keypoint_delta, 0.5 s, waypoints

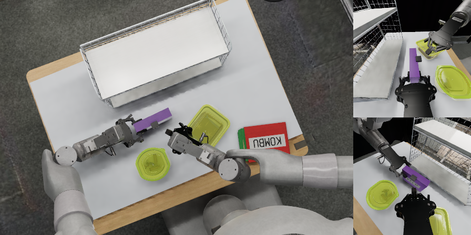R -18 1278 53, -70 57 43, 43 -14 89, 0. L -113 1309 73, 80 47 38, 43 0 -90, 28. Camera 1378, 0 100 8, 100 0 0

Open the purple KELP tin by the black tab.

R481513482503492517509496515 L500500500488500525512500475
